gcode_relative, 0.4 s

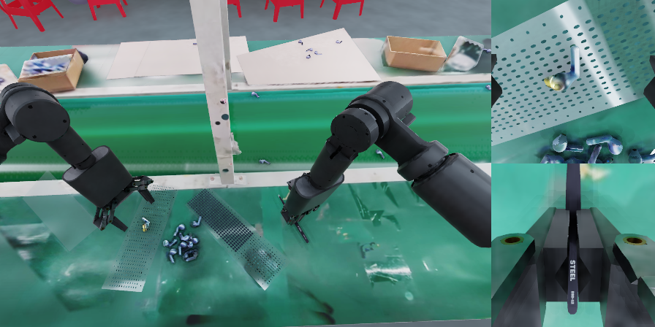R 550 -158 45, 7 6 -100, 47 -88 -2, 4. L 558 239 39, -10 -16 -98, 84 -55 0, 76. Base. Camera 309 -44 613, 58 1 -81, 1 -100 -1

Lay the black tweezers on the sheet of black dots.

T1 G91 G1 X0.5 Y99.5 Z-0.2 A-0.3 B-0.1 C10.5 S0.0
T2 G91 G1 X0.0 Y0.0 Z0.0 A0.0 B0.0 C0.0 S77.6
